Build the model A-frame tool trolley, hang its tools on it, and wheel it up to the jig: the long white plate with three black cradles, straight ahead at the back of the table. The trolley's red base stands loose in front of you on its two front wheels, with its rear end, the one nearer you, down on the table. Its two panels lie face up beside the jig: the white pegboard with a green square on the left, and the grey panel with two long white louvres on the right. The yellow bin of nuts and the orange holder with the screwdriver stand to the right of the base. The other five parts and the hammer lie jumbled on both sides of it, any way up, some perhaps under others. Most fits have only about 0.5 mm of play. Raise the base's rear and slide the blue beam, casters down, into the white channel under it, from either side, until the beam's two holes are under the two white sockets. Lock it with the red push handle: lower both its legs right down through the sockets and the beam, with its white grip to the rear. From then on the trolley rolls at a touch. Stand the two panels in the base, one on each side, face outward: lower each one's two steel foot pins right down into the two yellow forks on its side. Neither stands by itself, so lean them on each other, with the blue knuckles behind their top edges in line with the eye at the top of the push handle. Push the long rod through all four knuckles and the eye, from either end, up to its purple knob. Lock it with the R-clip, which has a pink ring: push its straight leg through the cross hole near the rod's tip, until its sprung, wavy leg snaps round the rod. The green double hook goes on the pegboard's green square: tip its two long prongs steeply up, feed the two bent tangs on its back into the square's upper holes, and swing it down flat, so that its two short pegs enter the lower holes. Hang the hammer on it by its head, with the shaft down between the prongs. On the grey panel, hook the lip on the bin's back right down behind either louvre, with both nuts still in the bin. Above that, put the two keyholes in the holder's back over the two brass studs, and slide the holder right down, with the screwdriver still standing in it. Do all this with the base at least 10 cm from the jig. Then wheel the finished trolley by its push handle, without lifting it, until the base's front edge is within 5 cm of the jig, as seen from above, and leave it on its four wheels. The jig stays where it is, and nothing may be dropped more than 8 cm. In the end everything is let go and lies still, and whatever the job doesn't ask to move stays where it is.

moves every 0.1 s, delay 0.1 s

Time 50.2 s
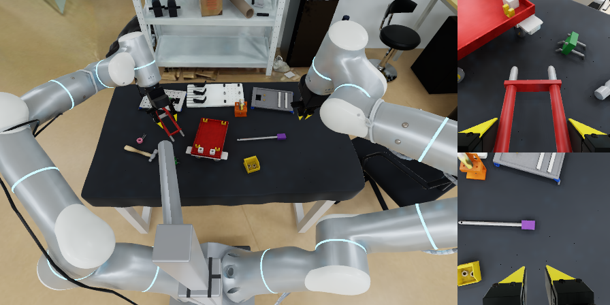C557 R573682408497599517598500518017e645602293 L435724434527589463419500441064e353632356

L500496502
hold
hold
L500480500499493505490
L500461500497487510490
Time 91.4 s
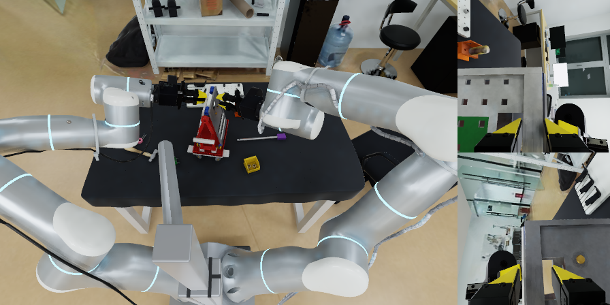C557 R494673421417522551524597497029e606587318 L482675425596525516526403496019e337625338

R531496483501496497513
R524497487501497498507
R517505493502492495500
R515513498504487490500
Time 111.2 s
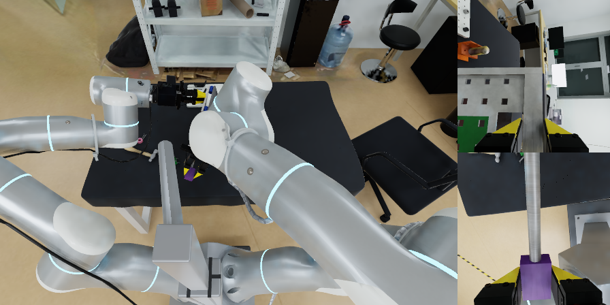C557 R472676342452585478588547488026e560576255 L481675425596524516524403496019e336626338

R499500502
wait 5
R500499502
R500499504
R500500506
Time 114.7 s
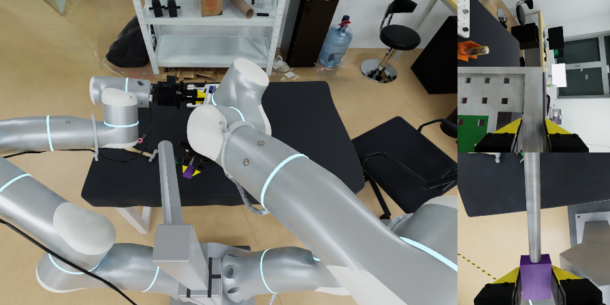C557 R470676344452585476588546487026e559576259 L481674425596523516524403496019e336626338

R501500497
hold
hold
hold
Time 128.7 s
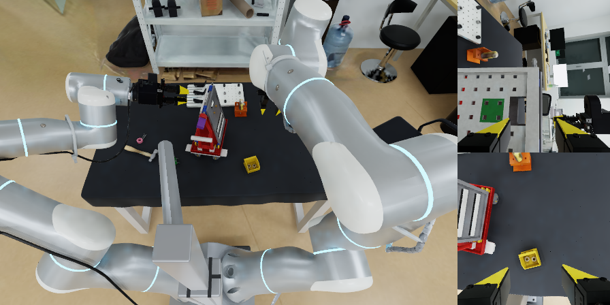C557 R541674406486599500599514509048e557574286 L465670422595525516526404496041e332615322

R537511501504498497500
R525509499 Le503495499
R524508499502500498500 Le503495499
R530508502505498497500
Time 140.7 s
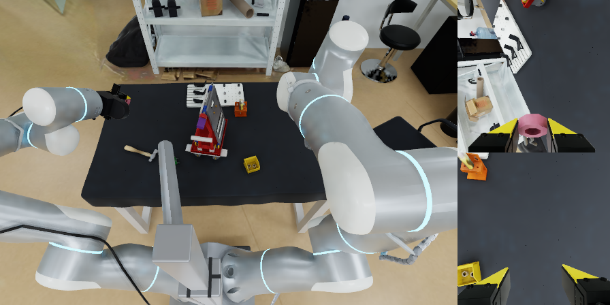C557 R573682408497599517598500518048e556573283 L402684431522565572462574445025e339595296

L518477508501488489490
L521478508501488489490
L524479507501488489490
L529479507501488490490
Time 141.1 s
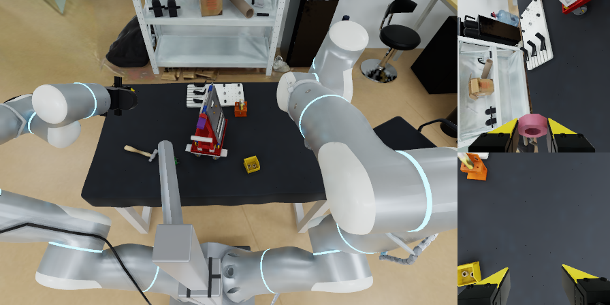C557 R573682408497599517598500518048e556573283 L409677433519562576490578438025e344591296

L532480508501488490490e530479507
L536481508501489491490e538476509
L537486506500490492490
L527491504500494496490
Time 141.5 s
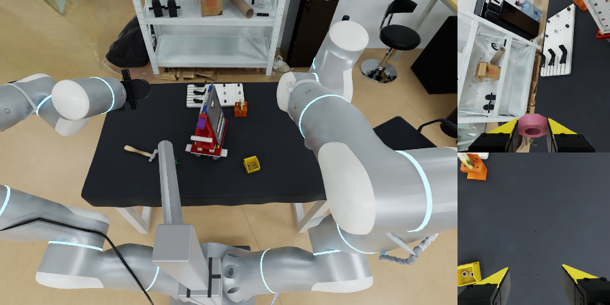C557 R573682408497599517598500518048e556573283 L421670435514560579518577438025e355584299

L528492504501494496490
L531493505500490492490
L532492505500493495490
L533493505500494495490
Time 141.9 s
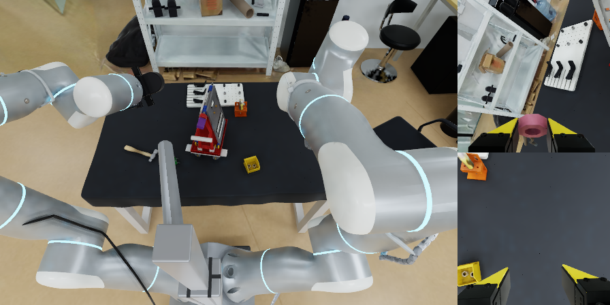C557 R573682408497599517598500518048e556573283 L432667436511559580534573441025e370577301

L534494505500491493490
L533494504500492495490e549488501
L535493504501493495490
L536493504500491493490
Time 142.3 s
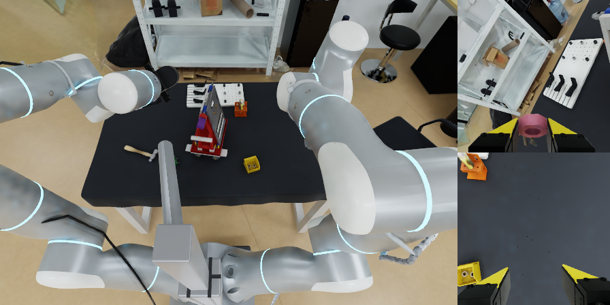C557 R573682408497599517598500518048e556573283 L444665437508559580551567446025e386573302

L534493504500493495490
L536491503501493494490
L537492504501491492490
L535492503501492494490
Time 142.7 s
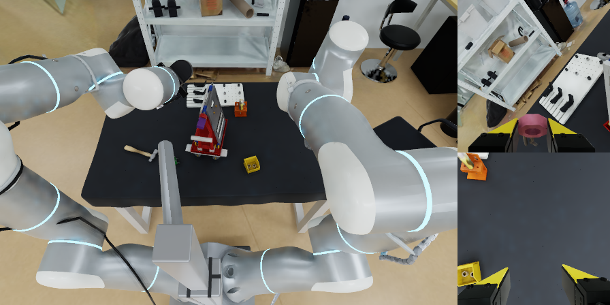C557 R573682408497599517598500518048e556573283 L456662439504559581566559454025e401571301

L536492503500492494490
L538491504500491492490
L537491504501493493490
L537492503501493494490
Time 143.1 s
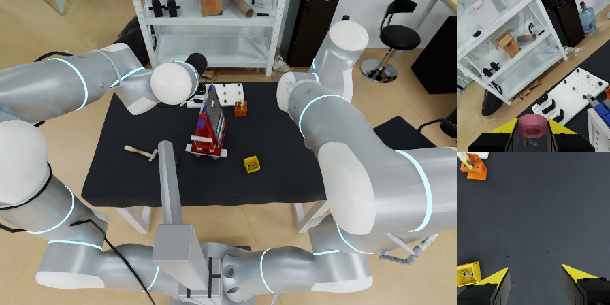C557 R573682408497599517598500518048e556573283 L469660440500560580579550464025e414571300

L538492503500491492490
L537491503500493493490
L535491503501494494490
L530493503501494494490e530506496
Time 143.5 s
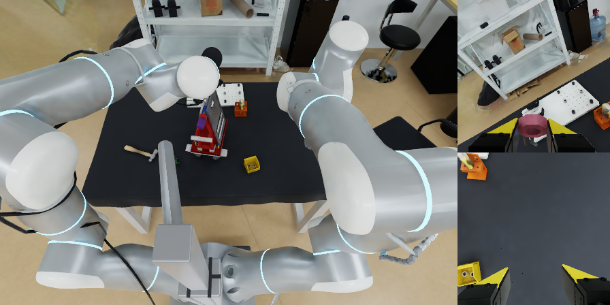C557 R573682408497599517598500518048e556573283 L482657441496561579588539474025e425572299

L527494502501495496490
L521496502501495497490
L516496501500497498490
L510501501500499499490
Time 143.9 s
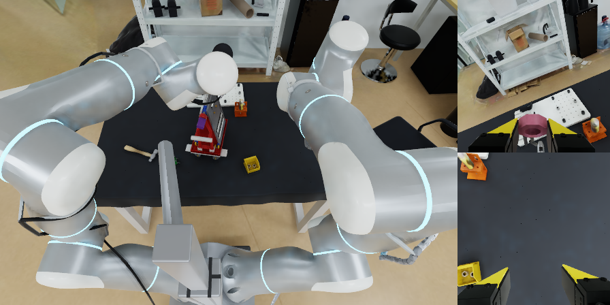C557 R573682408497599517598500518048e556573283 L490656442494561579593533482025e434574298

L505505501501499498490
L502509501
L500509500
L500509500499499500490
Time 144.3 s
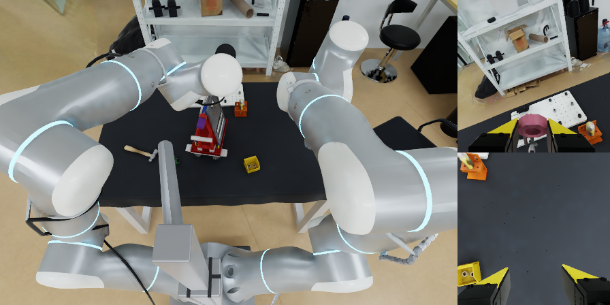C557 R573682408497599517598500518048e556573283 L492657442494560579593531483025e436575298

L501508500
L501507500
L501507501500499499490
L501505500
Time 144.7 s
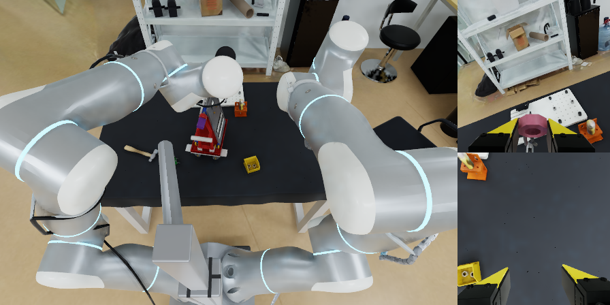C557 R573682408497599517598500518048e556573283 L493659443494561579594531484025e437576299

L500504500
hold
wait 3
L500503499
L500505499
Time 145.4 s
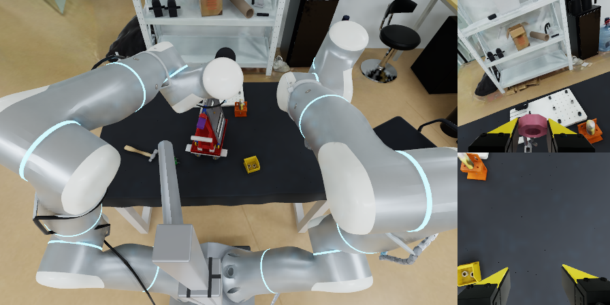C557 R573682408497599517598500518048e556573283 L493660443494561579594530484025e438576299

L499506499
L498506499
L498506499
L498506500
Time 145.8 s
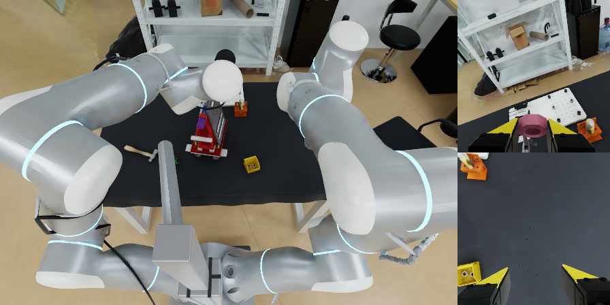C557 R573682408497599517598500518048e556573283 L493662442494561579594530484025e439576300

L499504500
L499502500
hold
hold
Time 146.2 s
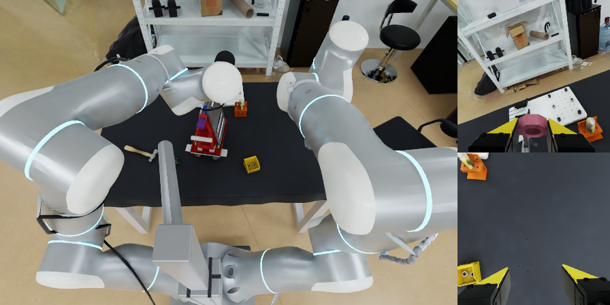C557 R573682408497599517598500518048e556573283 L492663442494561579594530484025e439577300

L499501500
L499502500
L498503501
L498504502
L498506502
L498506501
L498504500
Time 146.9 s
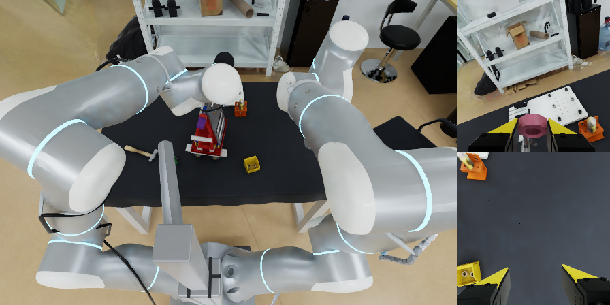C557 R573682408497599517598500518048e556573283 L492665443494561579594530484025e440577301

L498504500
L498505500
L498506500
L498506500
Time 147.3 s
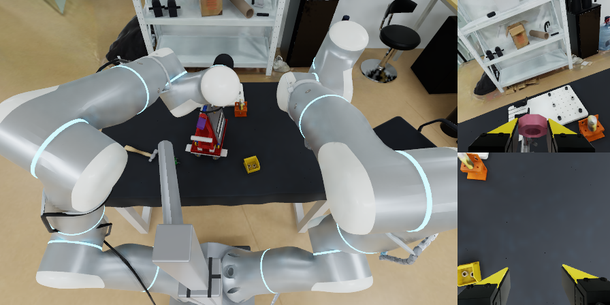C557 R573682408497599517598500518048e556573283 L491666443494561579594530484025e440577301

L497506500
L495508500
L500500500500500500490
L500500500
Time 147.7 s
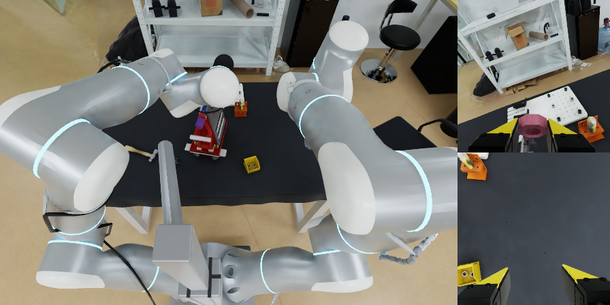C557 R573682408497599517598500518048e556573283 L492666443495560580594530484025e441578301

hold
hold
L501498500
L501496500
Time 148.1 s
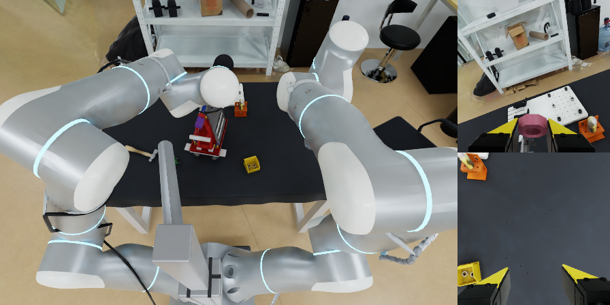C557 R573682408497599517598500518048e556573283 L491667443494560580594530484025e441578301

L503494500
L503492500
L504490500
L504490500
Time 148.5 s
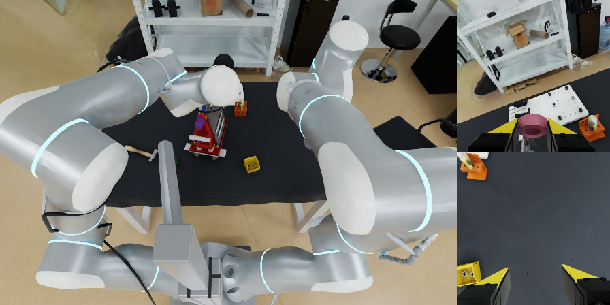C557 R573682408497599517598500518048e556573283 L491666443494561579594530484025e440577301

L504490500
L504490500
L504491500
L505490500
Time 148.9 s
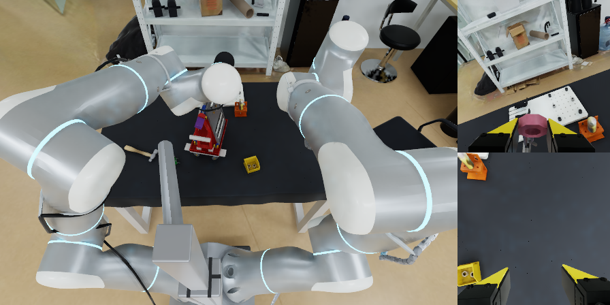C557 R573682408497599517598500518048e556573283 L492664443494561579594530484025e439577301

L504490500
L504490500
L503493500
L503495500
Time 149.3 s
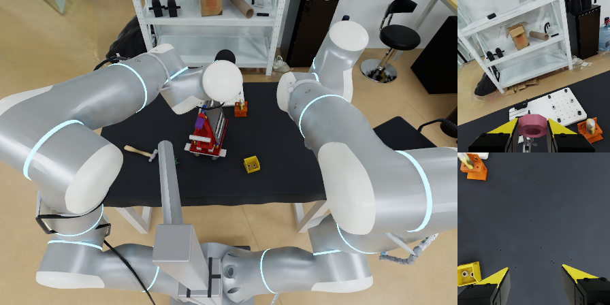C557 R573682408497599517598500518048e556573283 L493662443494561579594530484025e439577300

L502496500
L502496500
L502497500
L501498500
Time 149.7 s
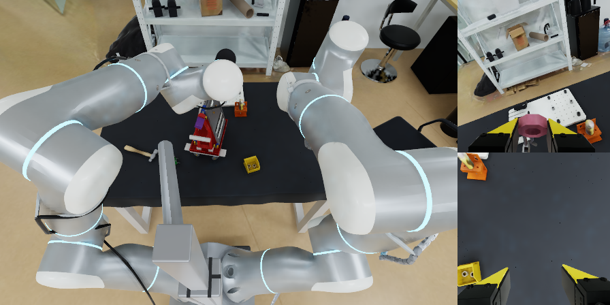C557 R573682408497599517598500518048e556573283 L493661443494561579594530484025e439576300

hold
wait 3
L501501500500501503490
L502502499501502506490
L503502498501502507490
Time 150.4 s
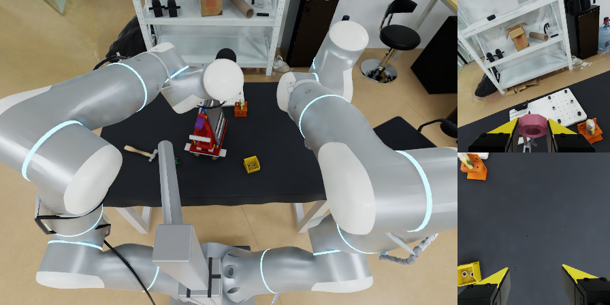C557 R573682408497599517598500518048e556573283 L493661443494560579593532483025e439576299

L503503498500502507490
L503501500500502504490
L502501500
hold
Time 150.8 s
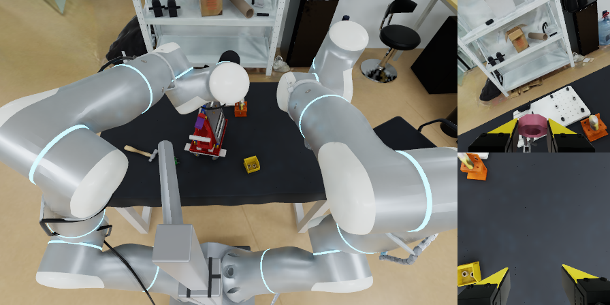C557 R573682408497599517598500518048e556573283 L494661442491560580590539481025e441577298

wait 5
L498503500
L497505500
L497505500
L496506500
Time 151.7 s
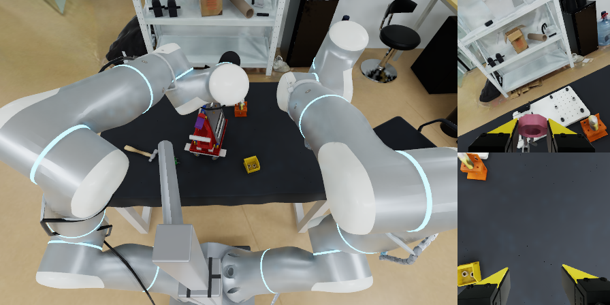C557 R573682408497599517598500518048e556573283 L494662442492559580590539481025e441577299

L496506499
L496505499
L497503500
L498501501
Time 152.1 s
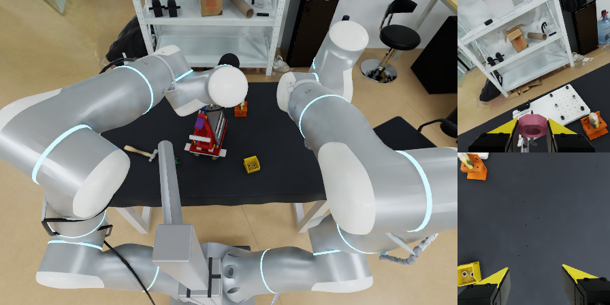C557 R573682408497599517598500518048e556573283 L494663442492559580590539480025e442577299

L498501501
L498501501
L498500500
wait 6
L500501501
L499502501
L499503502
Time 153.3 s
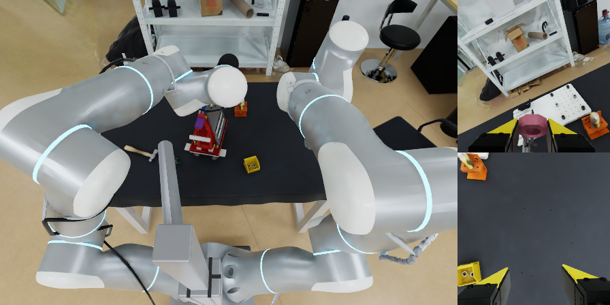C557 R573682408497599517598500518048e556573283 L493664442491559580590539481025e442577299

L498505502
L497506502
L497507501
L497505501
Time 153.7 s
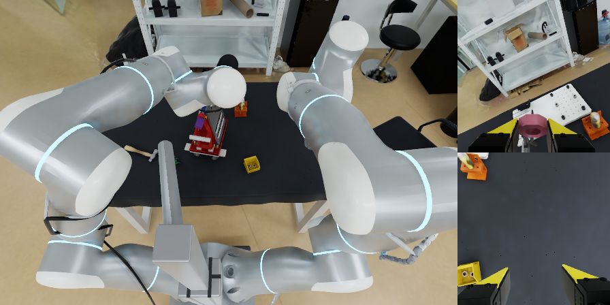C557 R573682408497599517598500518048e556573283 L493665442492559580590539481025e442578300

L497505501
L498505501
L497506501
L497507501
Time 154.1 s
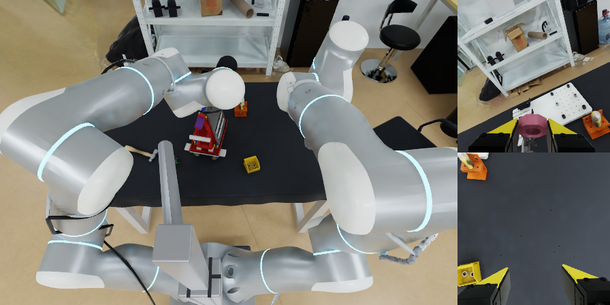C557 R573682408497599517598500518048e556573283 L492666443492559580590539481025e442578300

L497507501
L497507500
L497506500
L497506501
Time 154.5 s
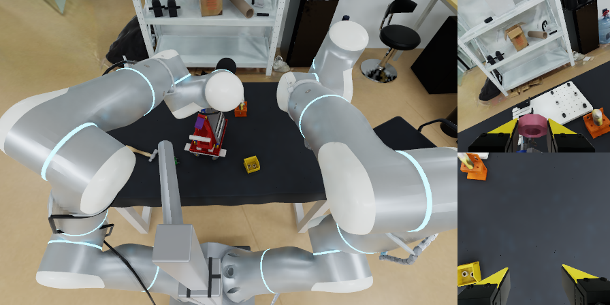C557 R573682408497599517598500518048e556573283 L491668443492559580590539481025e443578301

L496507501
L496509501
L497507500
L498505500
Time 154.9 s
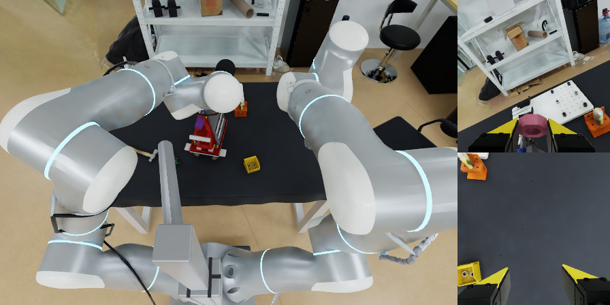C557 R573682408497599517598500518048e556573283 L491670443492559580590539481025e444579301

L499502501
hold
hold
hold
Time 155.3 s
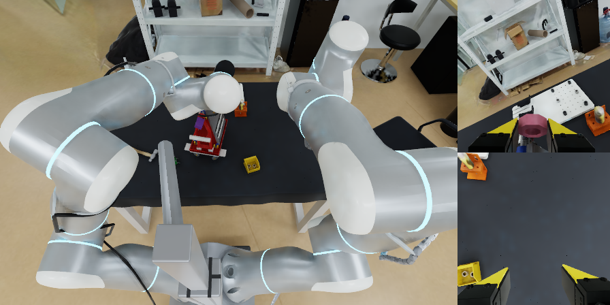C557 R573682408497599517598500518048e556573283 L490671443491559580590539481025e444579302

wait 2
L500500500500500500520
L500500500500500500520
L500500500500500500516
hold
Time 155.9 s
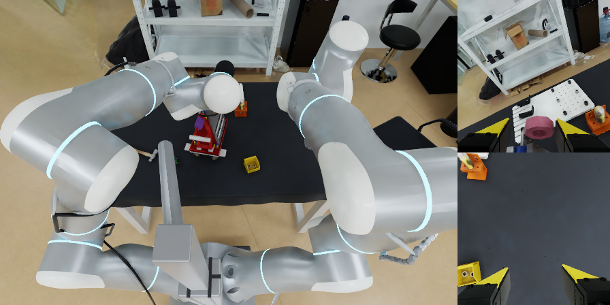C557 R573682408497599517598500518048e556573283 L490671443491559580590539481042e444579302

hold
hold
hold
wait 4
L502490487
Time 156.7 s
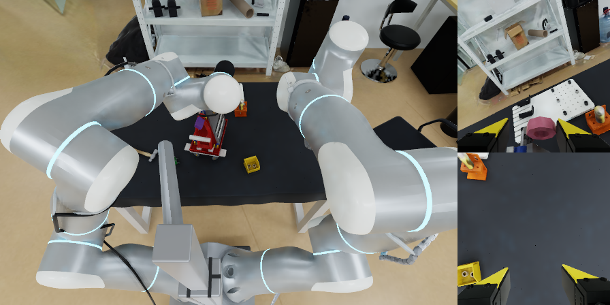C557 R573682408497599517598500518048e556573283 L490671443491559580590539481044e444579301

L503481474
L507473465
L508471464
L506481477
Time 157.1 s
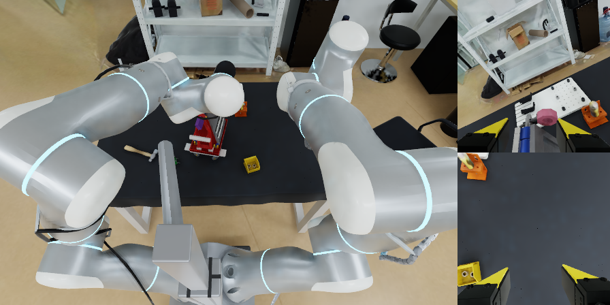C557 R573682408497599517598500518048e556573283 L490665434490560580590539481044e441576293

L504491490
L499499498
L498501499
hold
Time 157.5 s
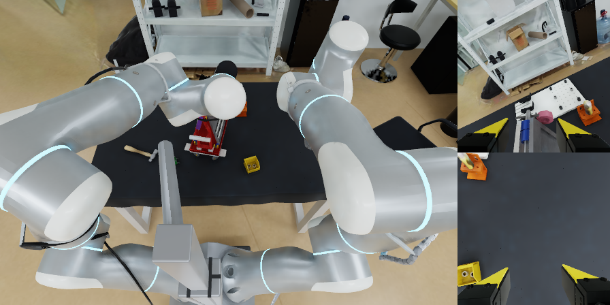C557 R573682408497599517598500518048e556573283 L492661430491559580590539481044e438575288

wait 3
L498499500e499500499
L491497501e492497501
L481495503498501501500e479494505
L470493505496502501500e465491509
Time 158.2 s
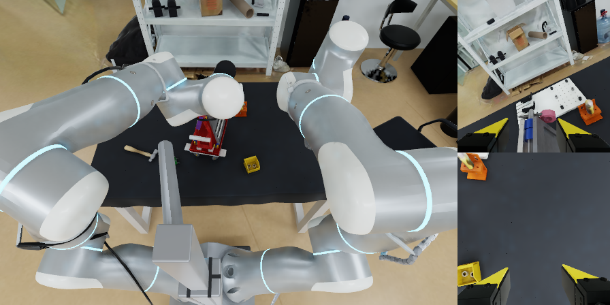C557 R573682408497599517598500518048e556573283 L490661430491560580589540480044e435574288

L459494507494501499500e453489512
L449497507493501498500e442490514
L441501507492503498500e431493516
L435507505490504498500e421497517
